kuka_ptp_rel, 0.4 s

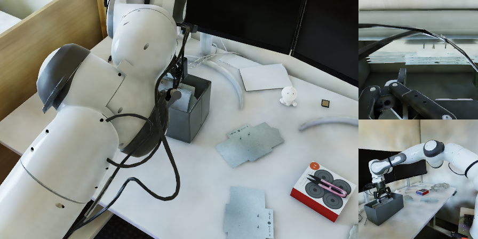R joints -22 57 42 -65 -31 98 -159, 705 41 112, -21 1 -98, -6 -100 0, 88. Camera -72 -336 915, 62 25 -74, 38 -93 0

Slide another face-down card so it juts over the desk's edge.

PTP_REL {A1 -1.84, A2 -2.62, A3 0.51, A4 -2.70, A5 1.54, A6 0.61, A7 3.82}
